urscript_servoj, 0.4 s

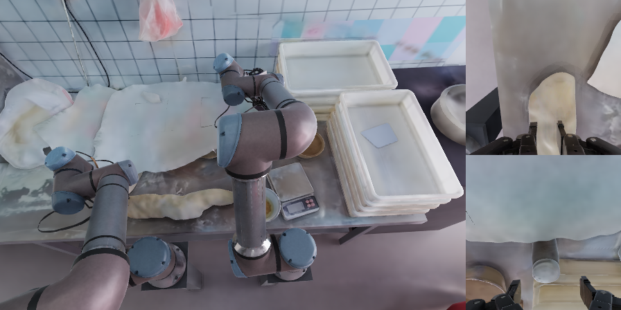R joints 94 -63 92 -119 -126 91, 637 -203 145, 4 -59 -81, 100 6 0, 70. L joints 108 -109 139 -110 -103 111, 222 373 108, -9 -27 -96, 100 -3 -8, 25. Camera -143 -32 1041, 50 -1 -86, -5 -100 -1
servoj([1.6398, -1.0966, 1.6036, -2.0797, -2.1923, 1.5904]) # right
rq_move(50) # right
servoj([1.8807, -1.8995, 2.4226, -1.9233, -1.7987, 1.9343]) # left
rq_move(182) # left

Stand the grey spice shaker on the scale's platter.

servoj([1.6165, -1.0677, 1.6521, -2.1707, -2.1917, 1.5618]) # right
rq_move(51) # right
rq_move(184) # left
